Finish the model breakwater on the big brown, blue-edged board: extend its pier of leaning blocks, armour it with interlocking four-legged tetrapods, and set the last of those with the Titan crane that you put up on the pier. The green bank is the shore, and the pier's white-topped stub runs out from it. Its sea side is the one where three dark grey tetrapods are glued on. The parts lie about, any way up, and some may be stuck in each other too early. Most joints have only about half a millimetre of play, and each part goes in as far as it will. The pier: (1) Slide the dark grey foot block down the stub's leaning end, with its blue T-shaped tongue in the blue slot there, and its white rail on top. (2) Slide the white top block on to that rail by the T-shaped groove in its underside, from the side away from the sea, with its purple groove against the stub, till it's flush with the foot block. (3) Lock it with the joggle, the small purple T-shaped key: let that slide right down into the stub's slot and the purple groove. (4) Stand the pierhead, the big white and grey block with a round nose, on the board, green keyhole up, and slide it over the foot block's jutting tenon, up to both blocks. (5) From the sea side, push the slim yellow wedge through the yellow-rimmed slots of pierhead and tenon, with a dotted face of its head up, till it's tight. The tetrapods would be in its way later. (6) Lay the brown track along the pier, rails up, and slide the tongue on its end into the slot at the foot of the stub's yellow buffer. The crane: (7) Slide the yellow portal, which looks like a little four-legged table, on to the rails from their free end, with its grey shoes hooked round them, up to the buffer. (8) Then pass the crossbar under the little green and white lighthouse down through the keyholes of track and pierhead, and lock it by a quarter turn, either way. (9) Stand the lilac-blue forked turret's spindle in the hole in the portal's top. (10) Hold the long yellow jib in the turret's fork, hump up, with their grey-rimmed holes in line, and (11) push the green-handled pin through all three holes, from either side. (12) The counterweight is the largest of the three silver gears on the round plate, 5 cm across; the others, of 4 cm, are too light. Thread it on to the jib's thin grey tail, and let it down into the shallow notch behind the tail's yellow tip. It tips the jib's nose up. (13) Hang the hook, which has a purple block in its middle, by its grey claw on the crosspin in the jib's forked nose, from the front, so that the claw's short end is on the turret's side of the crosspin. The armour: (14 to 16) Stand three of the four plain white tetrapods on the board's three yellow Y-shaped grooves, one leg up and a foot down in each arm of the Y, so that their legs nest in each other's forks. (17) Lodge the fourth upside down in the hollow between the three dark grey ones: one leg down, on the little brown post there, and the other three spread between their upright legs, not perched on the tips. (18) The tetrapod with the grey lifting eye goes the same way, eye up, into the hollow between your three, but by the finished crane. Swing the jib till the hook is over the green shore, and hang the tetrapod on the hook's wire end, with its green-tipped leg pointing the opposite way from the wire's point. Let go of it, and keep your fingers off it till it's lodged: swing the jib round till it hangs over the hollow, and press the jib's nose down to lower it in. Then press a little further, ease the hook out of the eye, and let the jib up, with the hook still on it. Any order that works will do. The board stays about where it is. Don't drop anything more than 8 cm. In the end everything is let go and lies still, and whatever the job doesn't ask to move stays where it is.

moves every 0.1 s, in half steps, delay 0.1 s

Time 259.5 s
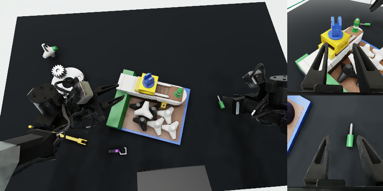C572 R573652296483587545597507524036 L476620291588513546546500411032

R519548472478500474500 L449454439506504497500
R505546494489498487500 L462464450506502499500
R500540504495500493500 L477476464
R498530502 L486484477
R498518500 L495490488
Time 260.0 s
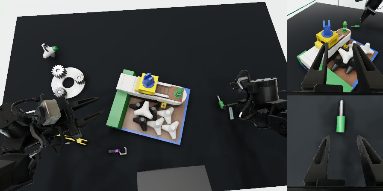C572 R575659295491591539597500524036 L469614282589511545545502411032

R500512498 L499494494
R500508496
R500506496
R500506496
R500506496
R500506496
R500506496
R500504498
R500504498
R500504498
hold
R500504498
R500504498
R500504498
hold
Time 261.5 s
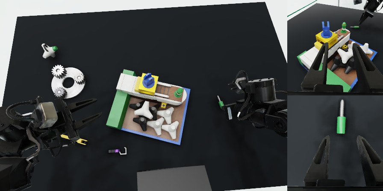C572 R575660294491592539597500524036 L469613281589510545545502411032

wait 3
R497520506498502500500
R493538511498506500500
R495546512
R495544510
R499532508
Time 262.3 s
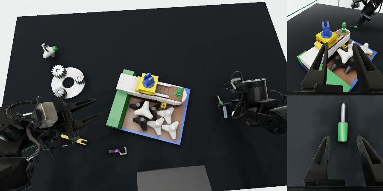C572 R574667297492592538598499522036 L469613281589510545545502411032

R499524506
R500512504
R500504502
R502500502500500500464
R502500502500500500464
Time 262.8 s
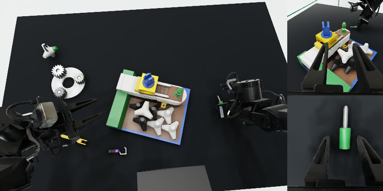C572 R573670297492592537598499522022 L469613281589510545545502411032

R502500502502502502479
R500498502502500502488
R500498502500500500488
R502498500500500500488
hold
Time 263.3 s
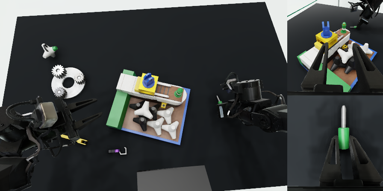C572 R573670297492592538598500522013 L469613281589510545545502411032

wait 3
R498468502 L497510512480490496500
R494436503 L496518524461480492500
R454412518505494510490 L493528530445470491500
R415402528508490521490 L493528532435464490500
R396402521506488525490 L490534521430460492500
R395404511504488526490 L487534515430458494500
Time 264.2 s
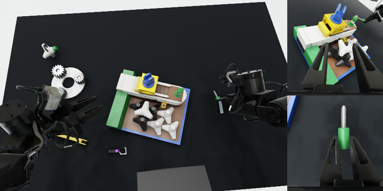C572 R561653299482592536596509527013 L466622287575532558566455440032

R394404500503486528490 L480534500430454498500
R394404492501486530490 L477534492432452500500
R385424480499484532490 L470530475435448504500
R378444473497482534490 L463528467437446508500
R387472466493482532490 L456526454443444513500
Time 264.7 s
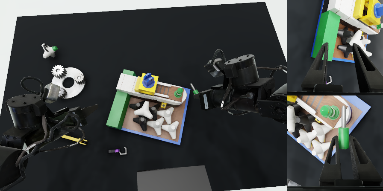C572 R531633294451582530584536540013 L456635282541575552578442522032

R401488465494484526490 L448530451446442519500
R422494469494488520490 L446548451451440528500
R438494472495490516490 L445566459455438536500
R461496482497494510490 L447580459460440545500
R473498488497496508490 L445582461467442551500
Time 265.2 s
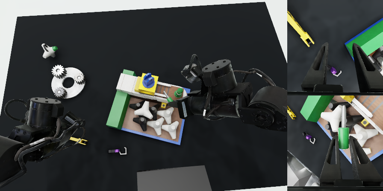C572 R516631288438575522575549545013 L441646271494595531559478577032

R486498495 L445566463482448561500
R494500495 L443550467492452570500
R496500498 L456534480502468564500
R496500498 L464524495511482561500
R496500498 L474526504507494535500
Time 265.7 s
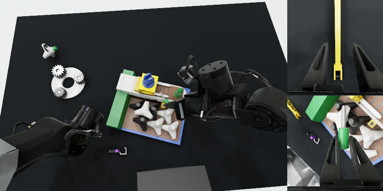C572 R515630288436574521574550545013 L426655265435574517525499597032

R496500498 L480534504497502512500
R496500498 L480524504
R496500498 L486514501
L494508501
L498504500
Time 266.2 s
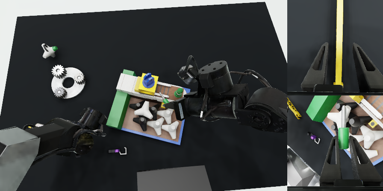C572 R514630287436574521573551545013 L422660266431570517526501597032

hold
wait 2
L488516505
L475530508
L469530505
L472528501
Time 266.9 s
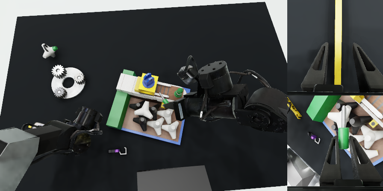C572 R514630287436574521573551545013 L418665268431571518526501596032

L480522502
L484516501
L492510501
L498504500
L500502500498500500468
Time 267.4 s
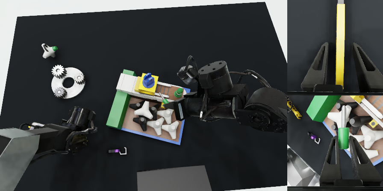C572 R514630287436574521573551545013 L415667268431570518526501597025

L500502500500500500468
L500502500500500500483
L500500500500500500491
L500500500500500500491
L500502500500500500491
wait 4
L504468504498502500491
L505436507498504498491
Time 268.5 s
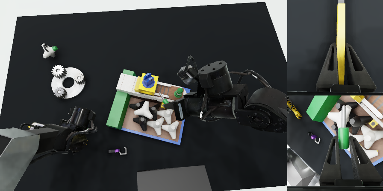C572 R514630287436574521573551545013 L415667267431571516526504596010

L542422542493526483491
L578420573487548467491
L599420583489562461491
L601420577491566463491
L608428574497574466491
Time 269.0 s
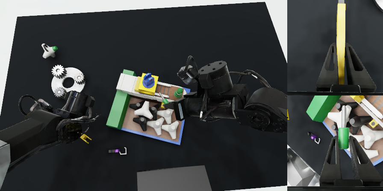C572 R514630287436574521573551545013 L433651280460588528566506575010

L614438575501580466491
L616440571509582471491
L614438569516580473491
L615434561524580476491
L612428554530580481491
